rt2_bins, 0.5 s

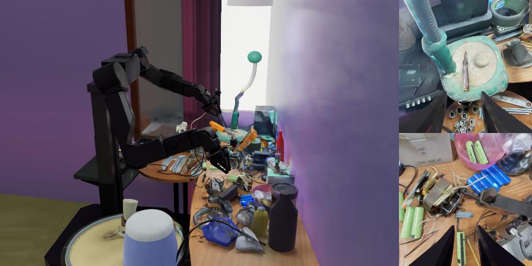R 526 -335 103, 54 -20 -82, -26 -96 6, 29. L 447 303 154, 68 -14 -71, -31 -94 -11, 44. Camera 570 -1825 810, -10 93 -34, 99 11 0

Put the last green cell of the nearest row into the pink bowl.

0 88 145 108 123 135 129 178 128 128 128 128 128 128 139
